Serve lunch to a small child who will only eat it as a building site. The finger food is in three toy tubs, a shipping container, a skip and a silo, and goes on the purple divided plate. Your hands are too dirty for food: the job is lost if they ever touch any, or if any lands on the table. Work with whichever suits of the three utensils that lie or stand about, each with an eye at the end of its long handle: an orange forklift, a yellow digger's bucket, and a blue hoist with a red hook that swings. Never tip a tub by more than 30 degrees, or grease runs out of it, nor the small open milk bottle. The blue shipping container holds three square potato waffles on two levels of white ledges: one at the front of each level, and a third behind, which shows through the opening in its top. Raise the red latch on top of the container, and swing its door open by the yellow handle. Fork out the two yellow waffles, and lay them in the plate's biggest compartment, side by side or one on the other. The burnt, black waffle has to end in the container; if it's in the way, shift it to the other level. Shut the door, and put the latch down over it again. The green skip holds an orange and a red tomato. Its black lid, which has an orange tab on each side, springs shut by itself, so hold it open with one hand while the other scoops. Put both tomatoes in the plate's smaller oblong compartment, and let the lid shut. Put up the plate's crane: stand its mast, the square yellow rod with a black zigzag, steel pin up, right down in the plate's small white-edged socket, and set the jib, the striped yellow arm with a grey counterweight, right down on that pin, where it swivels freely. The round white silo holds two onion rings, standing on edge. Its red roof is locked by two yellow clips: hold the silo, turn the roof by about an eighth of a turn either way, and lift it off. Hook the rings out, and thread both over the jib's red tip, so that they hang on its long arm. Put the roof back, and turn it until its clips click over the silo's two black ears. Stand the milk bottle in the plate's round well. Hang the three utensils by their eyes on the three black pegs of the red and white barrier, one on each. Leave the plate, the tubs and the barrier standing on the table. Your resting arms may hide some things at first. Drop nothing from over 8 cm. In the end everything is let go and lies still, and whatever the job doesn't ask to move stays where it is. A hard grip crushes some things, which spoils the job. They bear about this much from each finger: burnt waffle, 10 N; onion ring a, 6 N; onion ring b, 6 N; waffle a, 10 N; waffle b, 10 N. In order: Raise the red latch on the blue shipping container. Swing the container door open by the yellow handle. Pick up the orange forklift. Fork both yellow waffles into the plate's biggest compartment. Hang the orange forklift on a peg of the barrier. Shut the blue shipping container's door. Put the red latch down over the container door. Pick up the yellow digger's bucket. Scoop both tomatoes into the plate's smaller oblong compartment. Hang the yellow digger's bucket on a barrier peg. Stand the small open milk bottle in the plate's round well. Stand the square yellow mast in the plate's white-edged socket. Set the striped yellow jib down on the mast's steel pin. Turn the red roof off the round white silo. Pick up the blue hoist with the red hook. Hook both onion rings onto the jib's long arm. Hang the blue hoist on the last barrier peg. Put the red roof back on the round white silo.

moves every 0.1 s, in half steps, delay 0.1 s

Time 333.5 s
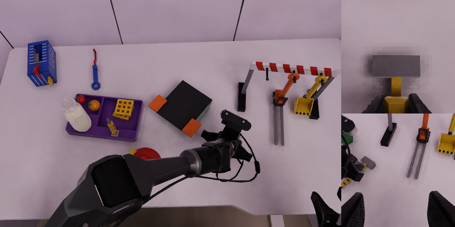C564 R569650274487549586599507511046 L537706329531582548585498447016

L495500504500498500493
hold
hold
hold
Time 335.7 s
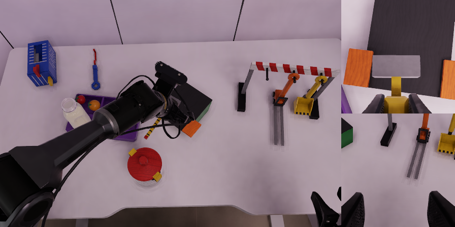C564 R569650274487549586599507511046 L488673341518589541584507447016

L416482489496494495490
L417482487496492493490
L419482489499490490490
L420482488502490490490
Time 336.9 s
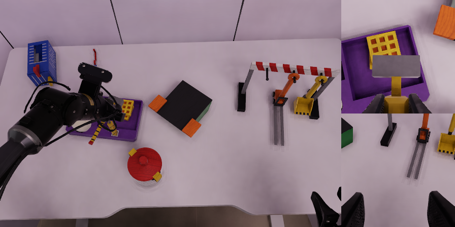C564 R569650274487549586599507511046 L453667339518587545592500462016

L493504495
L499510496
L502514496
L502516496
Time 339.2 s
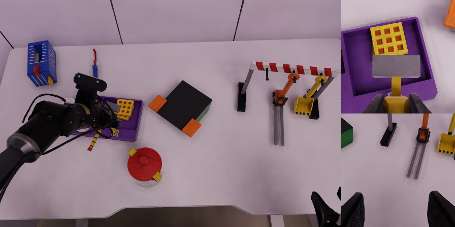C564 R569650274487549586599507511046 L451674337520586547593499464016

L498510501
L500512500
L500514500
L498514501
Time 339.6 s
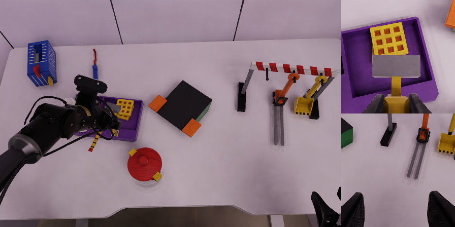C564 R569650274487549586599507511046 L451676337520586547593499464016

L498514501
L498516501
L500514500
L500514500
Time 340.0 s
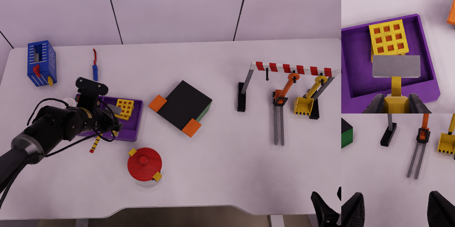C564 R569650274487549586599507511046 L452679337520586547593499464016

L498514501
L498514501
L500514500
L500516500
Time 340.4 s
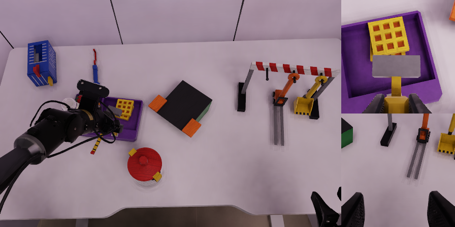C564 R569650274487549586599507511046 L451681337520586548593499464016

L500514500
L498508501
L500504500
L499506498
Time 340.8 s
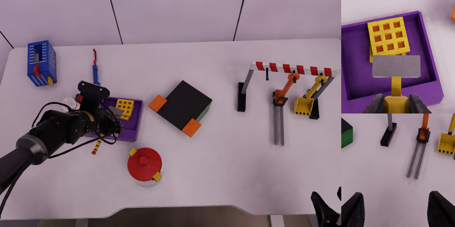C564 R569650274487549586599507511046 L452682338520585548593499464016

L499506498
L499506498
L499506498
L499506498
L499506498
L499506498
L500506497
L500504497
L499504498
L499506498
L499506498
L499504498
L499504498
L499506498
L499506498
L499504498
L500504497
L500506497
L499506498
L499504498
L499506498
L499506498
L499504498497502503523
L499504498497502503523
L495484486497502503516
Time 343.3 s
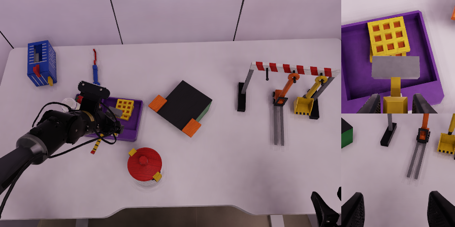C564 R569650274487549586599507511046 L452683338520586548593499464036

L492460475
L492442464
L497432457500504500500
R494504505502490499508 L522440452502512499500
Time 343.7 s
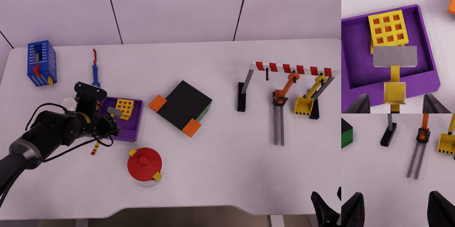C564 R569650275487549586599507511048 L451676332520586546593499462037

R485508510503480497508 L546450446503520500500
R482510513503478497500 L553462451503522500500
R475518520502474496513 L556474448500524500505
R470524524502470493512 L558482444497526503505
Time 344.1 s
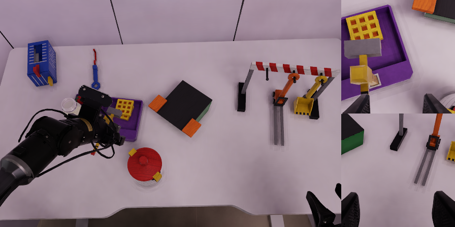C564 R566650276476546586597505524062 L460670324527586544587499451041

R470526526501470492506 L556486443497524503500
R461530534498468489518 L555496441493524504500
R453534541498466486518 L556504440491526508500
R456532538500470484509 L549506447491524508500
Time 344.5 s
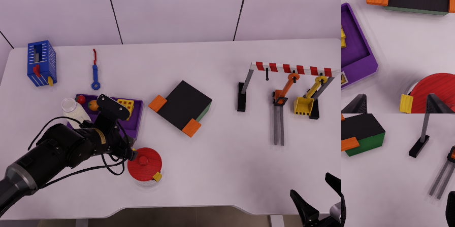C564 R561653281464546581592500540082 L469670316531587538580498440042

R449538539501472483518 L544510453491522508500
R443544542501472480518 L541512462491520511500
R445542537501474480508 L536510468492516509500
R438544533501472480500 L521502482495510507500
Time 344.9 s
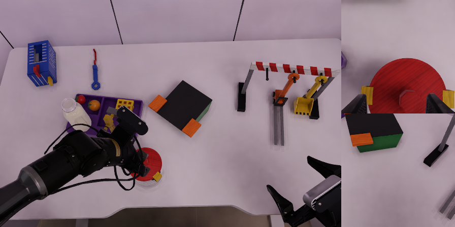C564 R554658287457548577584490553099 L476673309531590529572498431042

R433548530501470477500 L509496492
R436548527503474479500 L503494497
R436550524503474479500 L502494499
R433554521501474480500 L502494499
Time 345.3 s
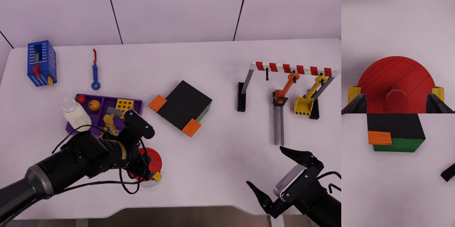C564 R544664293450551570573481566099 L477674308531591528571498430042

R434556518500474482500 L502494499
R432558514498472486500 L502494499
R430562508498468489500 L502494499
R429564507496468490500 L500494500
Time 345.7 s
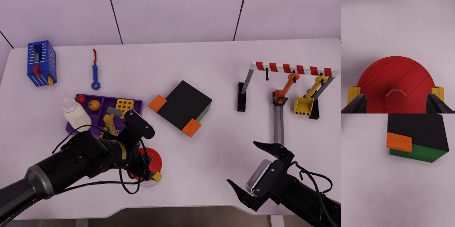C564 R533671296444555562559475576099 L477674308530591528571498430042

R430564505495468494500 L500494500
R432564507495470497500
R430560508491470502500
R451538505495478504500
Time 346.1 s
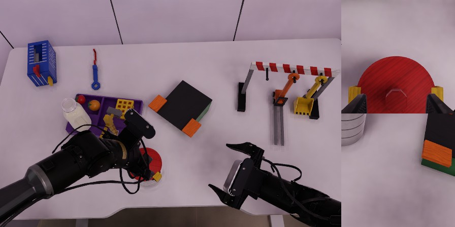C564 R523682298436560549544477587099 L477673308530591528571498429042

R450536504494478508500
R442546503489478512500
R436550506488476513500
R433550505487474519500
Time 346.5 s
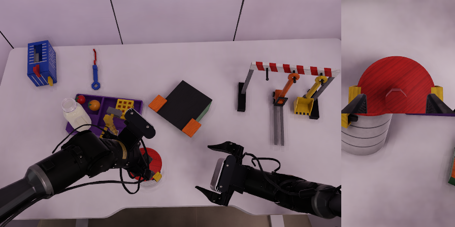C564 R513689299427558537534483593099 L477673308530591528571499429042

R433550505486474523500
R443544502486478520500
R450538501489480521500
R457534500490484519500
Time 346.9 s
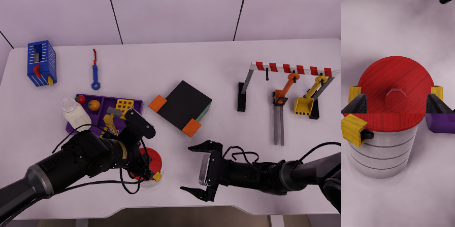C564 R503696301416549522522495597099 L477673308530591528571499429042

R465532499490486516500
R472526498493488514500
R478522496494490511500
R482520497494492511500
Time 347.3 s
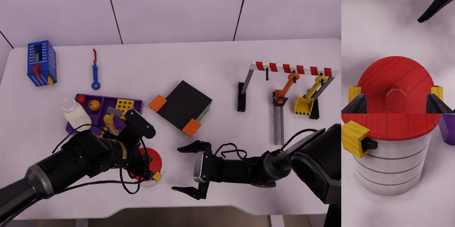C564 R497700301411542515517500599099 L477673308530591528571499429042

R485520498495492510500
R486518496497494508500
R488518495495494507500
R488518495495494507500
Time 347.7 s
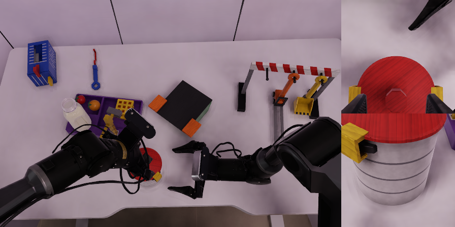C564 R495701302408538513515502599099 L477673308530591528571499429042

R490516495497494505500
R495514494
R499510496
R502510496
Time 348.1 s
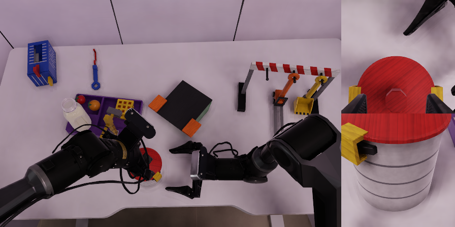C564 R494702302407535510513504599099 L477673308530591528571499429042

R502510496
R502510493
R502510493
R503510495
R503510495
R502510493
R502510493
R502510493
R502510493
R502510493
R500508494
R502506496
R502504496
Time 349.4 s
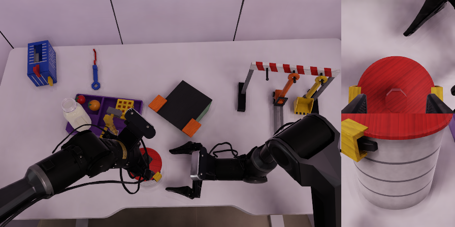C564 R494703302407536510512504599099 L477673308530591528571499429042

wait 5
R479508500 L500518500
R457516503 L500534500
R444518506 L500544500
R447518512 L500548500
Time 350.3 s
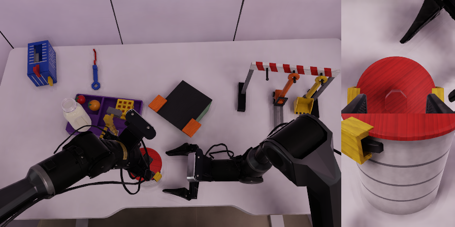C564 R489705301407535508510503599099 L478676308530591528571499429042

R455518513 L500540500
R464516513 L498534501
R471512512 L498528501
R476510513 L498524501
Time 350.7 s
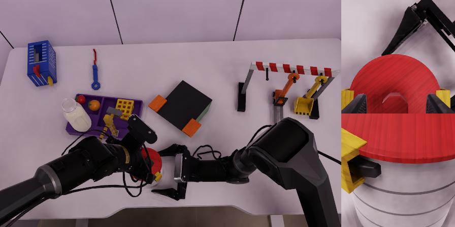C564 R482708302407535508510503599099 L478681308530591528570499429042

R485506510 L497520500
R485506510 L497518500
R484506509 L497520500
R479508510 L497520500
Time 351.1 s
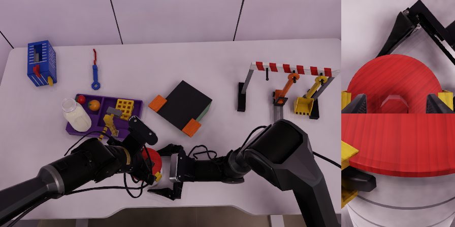C564 R480709302407535508510503599099 L478682308530591528570499429042

R481508511 L497522500
R488506511 L496518501
R492504509 L496514501
R497502508499504498492 L494510500
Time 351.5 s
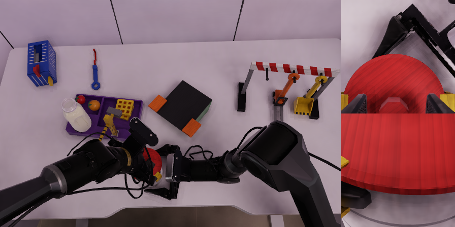C564 R478709302407535508510503599099 L478684308530591528570499429042

R497502508499504498492 L494508500
R497502508499504498485 L494508500
R497502508499504498485 L494508500
R497502505499504498485 L494508500
